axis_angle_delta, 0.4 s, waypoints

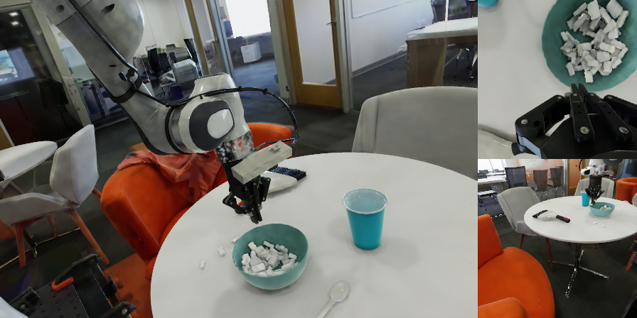R 544 -109 103, 2 -9 -100, -100 8 -3, 7. Camera 177 -604 535, 54 74 -40, 73 -65 -22

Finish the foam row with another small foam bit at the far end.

position: 2.4 6.8 -0.8; rotation: -0.12 0.23 -0.97 6.9; gripper: 0.0
